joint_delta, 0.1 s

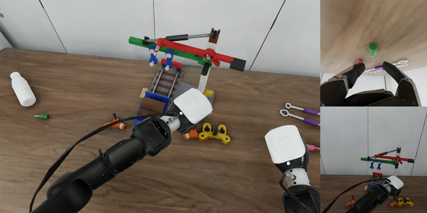R joints -5 -41 14 -10 -97 -3 20, 464 -383 43, 41 -58 -70, 84 54 4, 30, tips -9 130 178, -6 181 173, -12 129 110, -34 125 105, -51 127 109. L joints -43 1 -41 11 72 5 -43, 493 -110 60, 0 -9 -100, 53 -84 7, 20, tips 52 135 169, 48 177 163, 41 132 105, 62 128 97, 78 128 96. Camera 170 -50 759, 46 6 -88, 12 -99 -1

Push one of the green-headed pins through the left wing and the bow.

R505513508528486510476503t500500500i500500500 L500500500500500500500507t500501500i500499500
